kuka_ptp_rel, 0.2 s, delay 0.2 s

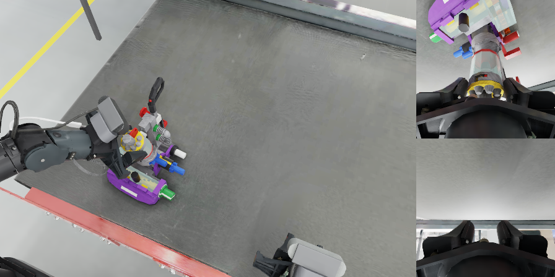R joints -20 53 -36 34 29 -42, 282 -329 179, 82 -3 -57, 3 100 0, 32. L joints -23 88 -68 -2 32 14, 376 79 169, 60 -34 -73, 60 79 13, 52. Camera 131 -195 760, 46 17 -87, 35 -94 0

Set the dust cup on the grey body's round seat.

R: GRIP(33.1)
L: PTP_REL {A1 0.40, A2 0.80, A3 -0.26, A4 -0.64, A5 -0.02, A6 0.78}
L: GRIP(10.9)
